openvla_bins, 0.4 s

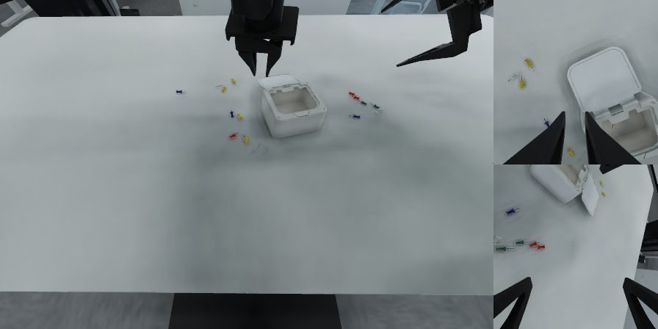R 283 -242 349, -73 22 64, -47 -85 -23, 99. L 28 -183 357, 5 34 94, 98 14 -11, 21. Base. Camera 288, -1 -51 -86

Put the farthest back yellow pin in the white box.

128 128 128 128 128 128 255 100 107 142 129 118 111 66 128 128 128
